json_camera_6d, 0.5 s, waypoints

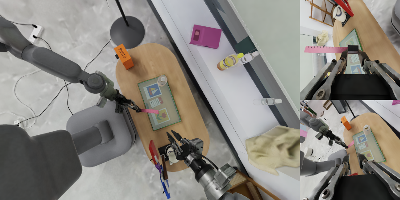R 93 149 478, -45 -47 76, 89 -19 41, 26. L -78 63 680, 62 49 61, -71 2 71, 30. Camera 841, 0 -6 -100
{"right": {"position": [0.093, 0.149, 0.478], "rotation": [0.042, -0.863, -0.504, 0.893, -0.193, 0.406], "gripper": 0.026}, "left": {"position": [-0.078, 0.063, 0.680], "rotation": [-0.334, 0.874, -0.354, -0.706, 0.016, 0.708], "gripper": 0.030}}

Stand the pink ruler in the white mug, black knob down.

{"right": {"position": [0.103, 0.137, 0.473], "rotation": [0.085, -0.874, -0.478, 0.884, -0.155, 0.441], "gripper": 0.026}, "left": {"position": [-0.032, 0.079, 0.649], "rotation": [-0.442, 0.873, -0.205, -0.553, -0.086, 0.829], "gripper": 0.000}}
